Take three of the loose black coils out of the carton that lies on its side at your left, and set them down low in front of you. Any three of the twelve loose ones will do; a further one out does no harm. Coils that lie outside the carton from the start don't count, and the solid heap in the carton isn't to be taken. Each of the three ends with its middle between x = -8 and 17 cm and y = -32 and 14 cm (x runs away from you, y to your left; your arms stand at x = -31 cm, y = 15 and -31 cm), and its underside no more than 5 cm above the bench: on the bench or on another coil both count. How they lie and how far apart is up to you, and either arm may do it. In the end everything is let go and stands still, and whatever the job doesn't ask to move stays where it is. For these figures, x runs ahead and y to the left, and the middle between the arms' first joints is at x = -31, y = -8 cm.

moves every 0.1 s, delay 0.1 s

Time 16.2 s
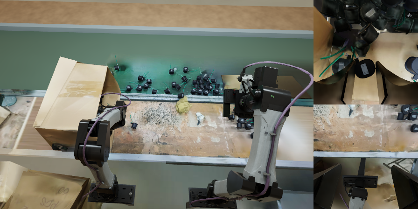C559 R574663338501589546600503493087 L418730347417556499501503600034

L509482503
L504491499
L503494500
L504494503
L504494504
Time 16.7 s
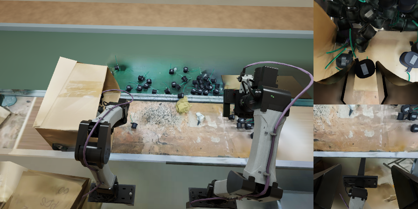C559 R574663338501589546600503493087 L420726347417556498501504600034

L503495505
L502498502
hold
hold
hold
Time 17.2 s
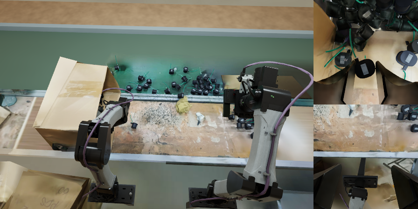C559 R574663338501589546600503493087 L420724348417556500501502600034

hold
L515502500500505499490
L529504499500509499490
L540507497500513499490
L542511491499513499490
L540514487497512500490
L526512488497508500490
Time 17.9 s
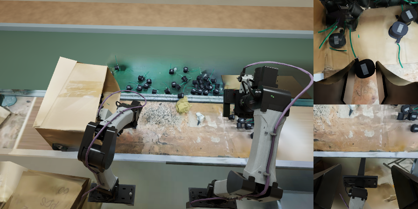C559 R574663338501589546600503493087 L434724349419556515517499599034

L525513488497508500490
L527516487497509501490
L534518487497511501490
L527516489497509501490
L520518488496507502490
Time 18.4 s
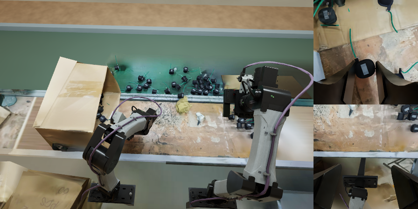C559 R574663338501589546600503493087 L450726347423557530534497594034

L516520488495506503490
L516521488494506503490
L515521489494506503490
L510519491495504503490
L505517492495502503490
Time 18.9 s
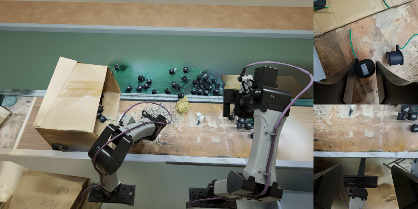C559 R574663338501589546600503493087 L459728345426557537543497590034

L500518493496500502490
L496519495496499502490
L495521495496499502490
L495524495496500502490
L495524495496500502490
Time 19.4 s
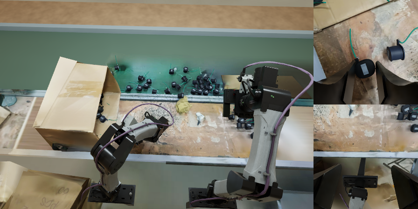C559 R574663338501589546600503493087 L460730345427556538545498589034

L495522495496500502490
L496518496496500502519
L496516495496500502519
L496515495496500502517
L496515495496500502500
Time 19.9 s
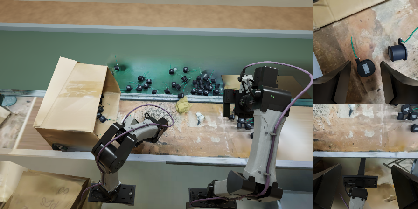C559 R574663338501589546600503493087 L460732345427556538545498589051

L495515495496500502500
L496513495496500502500
L498508497
L499504499
L499502499
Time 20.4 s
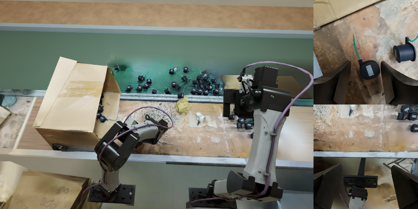C559 R574663338501589546600503493087 L459735344426556537545501589052

hold
hold
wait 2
L500487499
L501473499
L501464499
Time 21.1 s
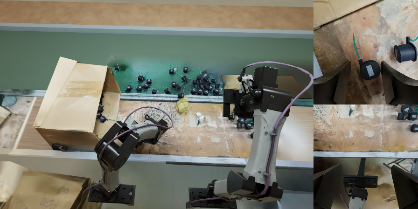C559 R574663338501589546600503493087 L459735343426556536545502589052

L502456501
L489460508502498500500
L475468514502496501500
L475477513501497501500
L474481519502498502500
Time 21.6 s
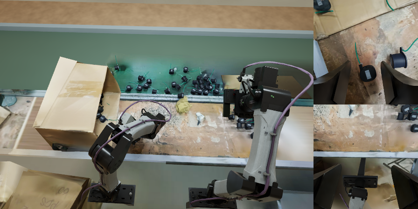C559 R574663338501589546600503493087 L455727345424557532540503591052

L474483525504499502500
L469484533506498502500
L477484529507499502500
L479484531508500502500
L477485534509500503500
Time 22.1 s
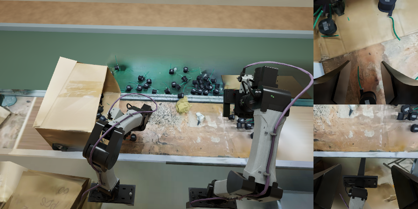C559 R574663338501589546600503493087 L443727350421557524534508594052

L472485537509499503500
L476485534509499503500
L481485532508500503500
L485487530507500504500
L485488528507500504500
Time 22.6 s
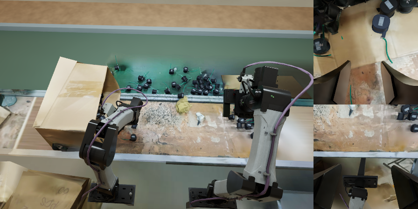C559 R574663338501589546600503493087 L434727357421557522531506595052

L486488525507500504500
L488487522507500504500
L490487521507500504500
L491487521506499504500
L491487521506499504500
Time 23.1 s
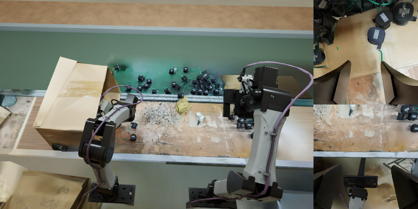C559 R574663338501589546600503493087 L429727361420556522530506595052

L491487521507499504500
L491487518507499504500
L494487517507499504500
L496487516507500504500
L497487515507500503500
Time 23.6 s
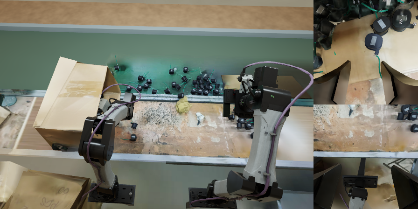C559 R574663338501589546600503493087 L427727363420556521529506595052

L497487514507500503500
L497487514507499503500
L498487513507499503500
L498488512506499503500
L499491508504499502500
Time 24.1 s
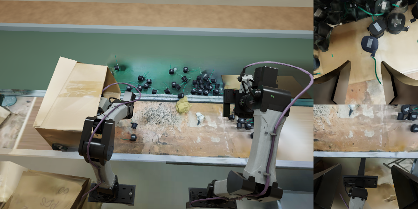C559 R574663338501589546600503493087 L427726365419554523529504596052

L499495504
L500498501
hold
hold
hold
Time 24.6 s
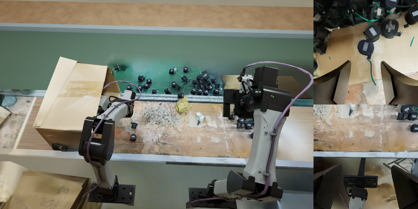C559 R574663338501589546600503493087 L426724367418552524529502596052

L491511503
L481522506
L474528506
L473532504
L485523504498504499500
L494515505499504499500
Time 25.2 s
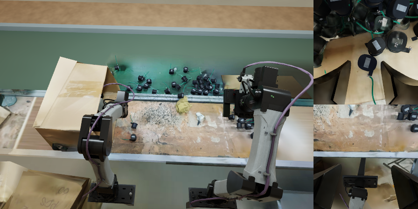C559 R574663338501589546600503493087 L417730369417551521525501597052

L501509503499504498495
L503509500498504498495
L504509497497503498460
L504509496497503498460
L505509495497503497468
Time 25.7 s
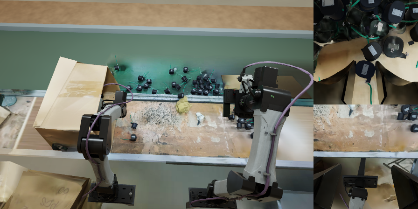C559 R574664338501589546600503493087 L416730371417550523527500596033

L506509495497502498468
L508501494497503498468
L510494493497503498490
L514483493497502498490
L519473491497502498490
L517474493499502497490
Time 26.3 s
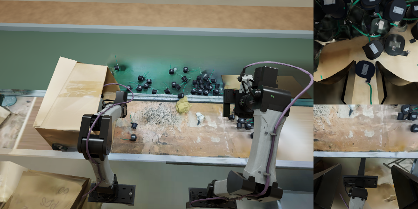C559 R574664338501589546600503493087 L418730370417550523527502596033

L510479494
L505487494
L504492495
L505492497
L504492498
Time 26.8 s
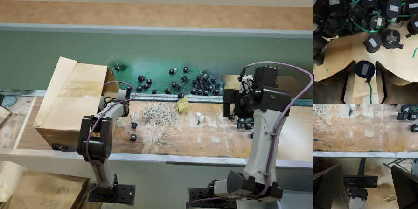C559 R574664338501589546600503493087 L420726369417551523528503596034

L504492499
L503495500
L503499500
L502501500
hold
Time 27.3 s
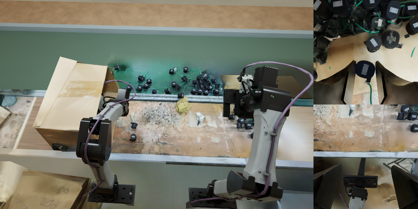C559 R574664338501589546600503493087 L421724368418552523528502596034

hold
hold
hold
L512501503
L523501506
L534504511
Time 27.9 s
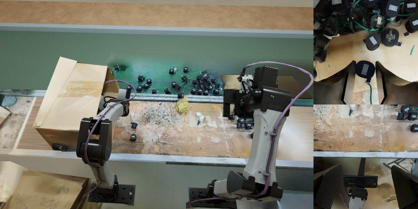C559 R574664338501589546600503493087 L423723369419553525529500596034

L537512511498500501490
L530520505495499503490
L528522502494498504490
L528519504495497504490
L525517506495497504490
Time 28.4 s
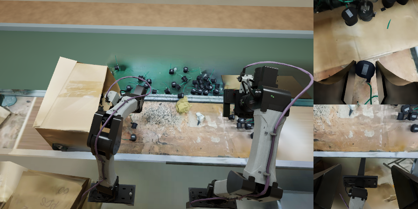C559 R574664338501589546600503493087 L440724375421554529532497595034

L526518505495498504490
L526519503494498505490
L525520501494499505490
L522521500494499505490
L515521497493499505490
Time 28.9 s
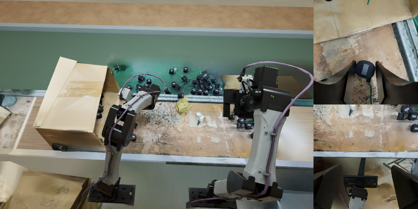C559 R574664338501589546600503493087 L455727382422554530533494594034

L510520497493498505490
L507519495493498505490
L505519494493499505490
L500521491492499505490
L495523490492499505490
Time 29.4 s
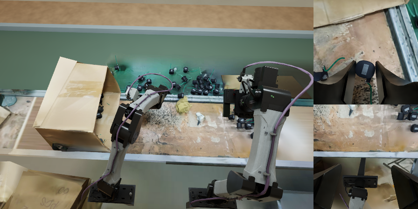C559 R574664338501589546600503493087 L462729384421554530532494595034

L492524490492499505490
L492525491493500505490
L492525491493500505490
L492527491493500504490
L493525492493500504519
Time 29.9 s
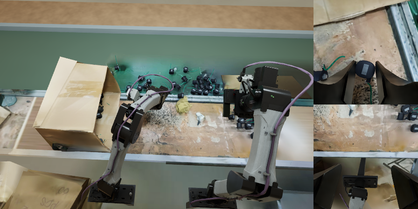C559 R574664338501589546600503493087 L463730383421554529532495595034

L493524492493500504519
L493523492493500504517
L493523492493500504500
L493523492493500504500
L494520493494500504500
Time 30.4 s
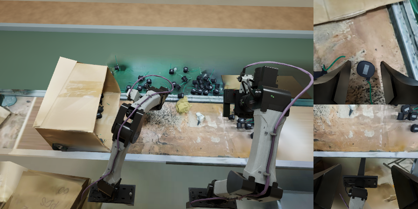C559 R574664338501589546600503493087 L462732383420553529532496595051

L496512495496500503500
L498503499
L498499500
L499498500
L499498500
L499498500
L499498500
L499498500
L499498500
hold
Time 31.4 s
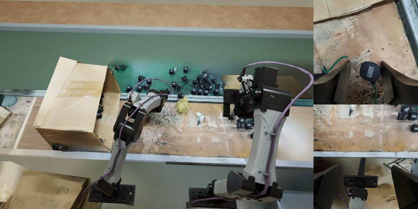C559 R574664338501589546600503493087 L461736381419552526532501595051

hold
L502486499
L504473498
L512456497
L518444495
